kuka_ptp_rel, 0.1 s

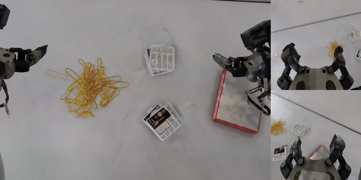R joints -89 -72 83 -117 -71 -14 49, 461 -156 164, 76 40 -52, 48 -88 3, 102. L joints 89 -76 -112 -117 57 -25 -65, 447 348 206, 76 -21 -61, -25 -97 3, 120. Camera 152 200 883, 26 -15 -95, -4 -99 14

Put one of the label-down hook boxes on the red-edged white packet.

R: PTP_REL {A1 0.59, A2 0.22, A3 -0.76, A4 1.34, A5 0.05, A6 -1.28, A7 -1.48}
R: GRIP(102.0)
